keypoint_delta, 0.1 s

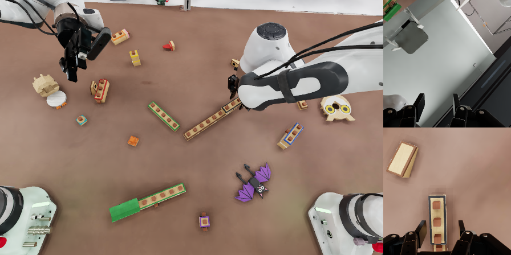R 205 723 398, 0 100 0, 58 0 -81, 53. L -281 458 335, 32 -9 -94, 69 -66 30, 46. Camera 790, 3 93 37, 100 -3 0

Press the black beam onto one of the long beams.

R493535508497499505503500498 L500500500503497501497503498
